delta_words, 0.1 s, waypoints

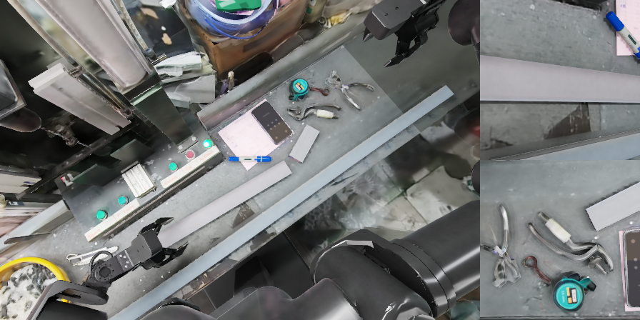R 323 474 357, -1 100 0, -53 0 85, 70. L -173 672 -69, 54 77 34, 55 -2 -84, 71. Camera 758, 0 98 20, 100 0 0

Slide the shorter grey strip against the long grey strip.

R right 2 away 2 ccw 1 tipright 1 close 1 L right 5 away 6 tipnear 1 cw 4 tipleft 2 close 1
